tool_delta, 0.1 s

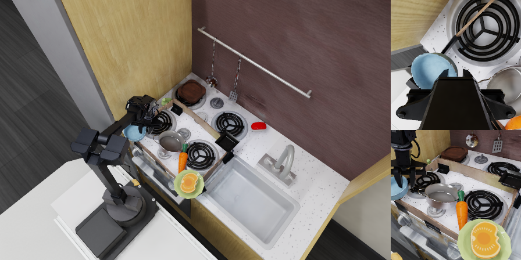R -165 811 483, -23 97 0, 97 23 4, 20. Camera 946, 1 86 51, 100 -1 0

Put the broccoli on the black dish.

R500502488500500500501
